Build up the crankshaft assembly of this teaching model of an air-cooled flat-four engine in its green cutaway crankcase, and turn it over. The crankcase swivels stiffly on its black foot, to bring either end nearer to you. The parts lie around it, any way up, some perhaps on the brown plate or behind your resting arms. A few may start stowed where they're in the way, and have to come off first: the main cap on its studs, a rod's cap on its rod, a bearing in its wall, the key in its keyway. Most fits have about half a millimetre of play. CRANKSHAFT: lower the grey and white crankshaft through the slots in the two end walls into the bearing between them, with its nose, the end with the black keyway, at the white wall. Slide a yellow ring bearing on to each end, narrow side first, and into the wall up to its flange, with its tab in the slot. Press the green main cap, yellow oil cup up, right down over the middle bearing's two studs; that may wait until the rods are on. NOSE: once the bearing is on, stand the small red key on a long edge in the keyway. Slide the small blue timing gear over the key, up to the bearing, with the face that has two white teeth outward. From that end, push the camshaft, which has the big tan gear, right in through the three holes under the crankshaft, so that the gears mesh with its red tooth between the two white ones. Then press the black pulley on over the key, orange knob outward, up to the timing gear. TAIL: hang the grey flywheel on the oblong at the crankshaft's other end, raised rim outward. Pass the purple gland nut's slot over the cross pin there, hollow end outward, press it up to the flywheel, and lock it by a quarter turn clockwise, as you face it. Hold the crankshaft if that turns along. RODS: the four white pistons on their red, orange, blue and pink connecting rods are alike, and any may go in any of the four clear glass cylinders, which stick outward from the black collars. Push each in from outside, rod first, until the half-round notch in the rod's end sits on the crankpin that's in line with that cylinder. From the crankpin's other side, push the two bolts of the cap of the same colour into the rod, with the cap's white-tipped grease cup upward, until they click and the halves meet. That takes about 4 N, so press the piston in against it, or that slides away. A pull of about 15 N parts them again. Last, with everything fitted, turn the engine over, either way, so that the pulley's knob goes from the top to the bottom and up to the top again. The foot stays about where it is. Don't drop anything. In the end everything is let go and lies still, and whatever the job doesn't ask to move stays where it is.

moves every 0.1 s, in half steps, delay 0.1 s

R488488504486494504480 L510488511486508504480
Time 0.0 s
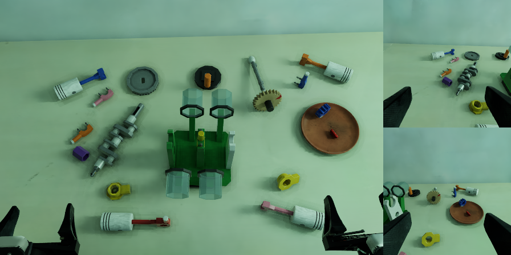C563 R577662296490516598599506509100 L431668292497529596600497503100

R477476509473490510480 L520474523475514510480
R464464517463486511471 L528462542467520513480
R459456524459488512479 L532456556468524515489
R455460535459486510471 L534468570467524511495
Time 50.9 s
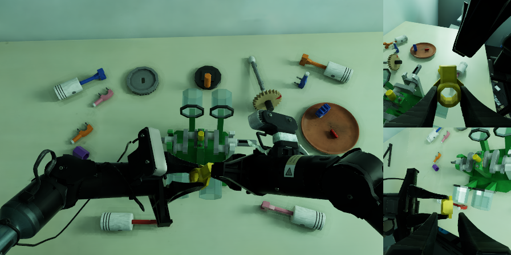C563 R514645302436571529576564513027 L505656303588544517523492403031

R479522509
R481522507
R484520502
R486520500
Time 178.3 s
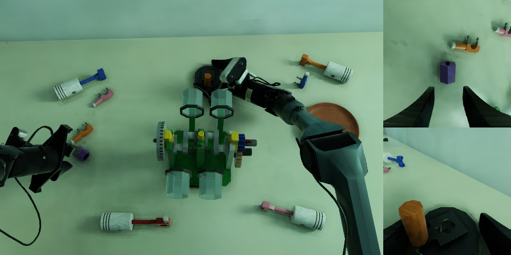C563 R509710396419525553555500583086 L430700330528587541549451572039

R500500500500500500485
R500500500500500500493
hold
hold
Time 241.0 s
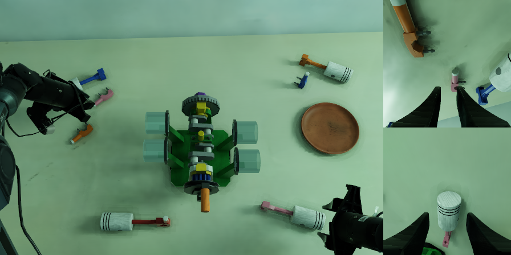C563 R574699292482593532475527407051 L434702368537588531435501576023

L492502517504492497500
L494498515504494499500
L494494515504496499500
L494492513
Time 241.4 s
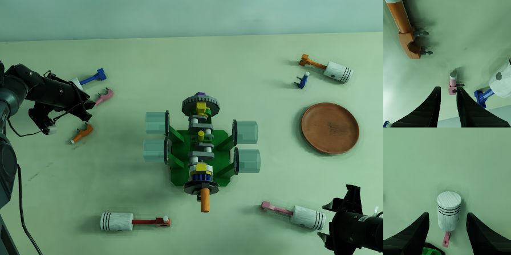C563 R574699292482593532475527407051 L434704369537587531433502574023

L494492511
L495492511
L497494508
L497494507
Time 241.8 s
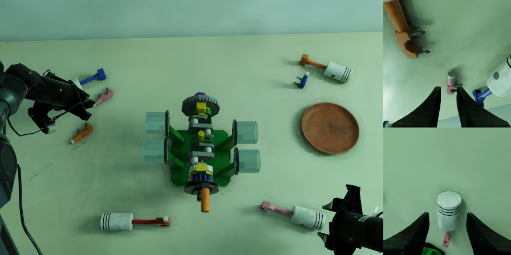C563 R574699292482593532475527407051 L433704370537587532432501573023

L499496504
hold
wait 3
R497516505502500498500 L505516507
R493528507501502496500 L510528513502498500500
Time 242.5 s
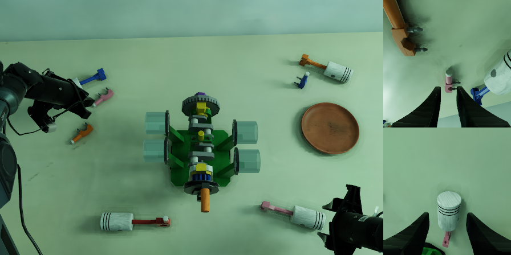C563 R574700292482593532475527407051 L433703371537587533432501573023

R493534509 L512534514
R495532507 L512532510
R497526507 L517526508
R497522505 L519520507
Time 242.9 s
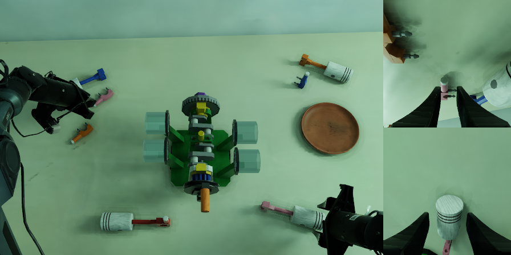C563 R573704294484593532474527407051 L433708373536587535429501570023

R496520503 L517518508
R498516500 L515514506
R498516500 L515514504
R498518500 L515514504
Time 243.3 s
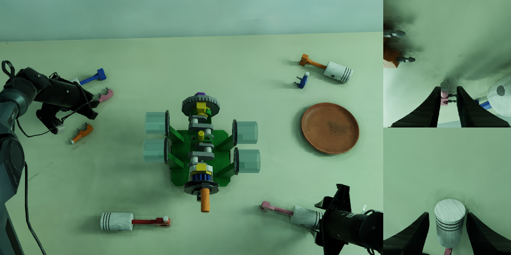C563 R572707295484593532473527408051 L434711374536587535429501570023

R498516500 L513512504
R500510498 L512508502
R501506496 L510504501
R501504494 L510502499
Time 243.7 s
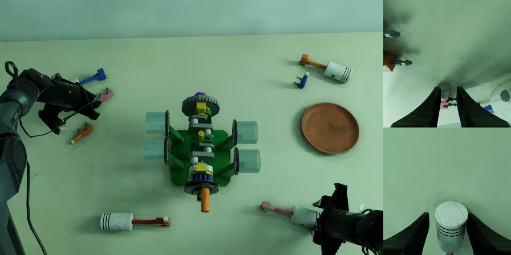C563 R572709296484593532473527408051 L435712375536587535429501570023

R501504492 L510502499
R501504492 L510502499
R501502494 L508502499
R500500498502500498486 L506502499500502500486
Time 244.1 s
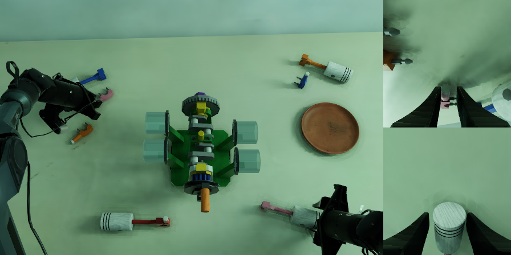C563 R572709295484593532474527407051 L435712375536587535430500571023

R500500500502500500486 L502502500500500500486
R500500500502500500493 L500502500500500500493
hold
hold
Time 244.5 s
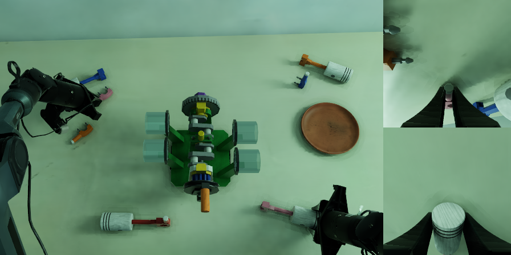C563 R572710295484593532475528407040 L436712375536587535430500572011

hold
R500500500500500500460 L500500498500500500489
R500500500500500500460 L500500498500500500489
R500500500500500500461 L500502498498500500490
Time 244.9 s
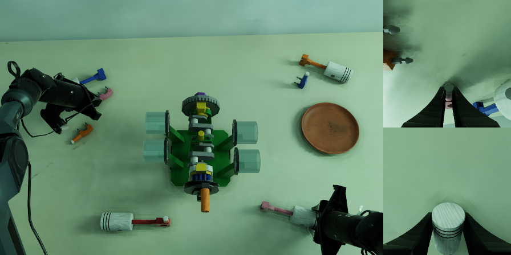C563 R572710295484593532475528407040 L436712375536586535430500572010

L500502498498500500490
L500500498500500500490
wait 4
R495476505500498502490 L500472498
R489452508501496506490 L501442496502502502490
R493430535499494504490 L501414482510508515490
R501420561498490500490 L501394467516514526490
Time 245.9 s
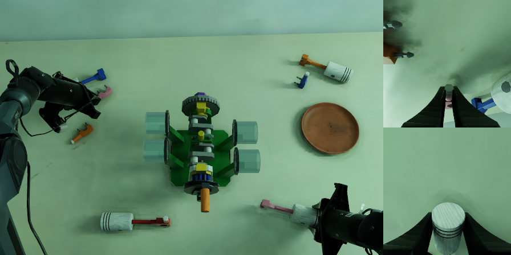C563 R571706296483593533475528407040 L435709375535587536430498572010

R509426577497490496490 L502408459518516530490
R514438581499490496490 L500428462518516528490
R513452577496490499490 L497442466520514525490
R513460577496488499490 L496450470520514525490
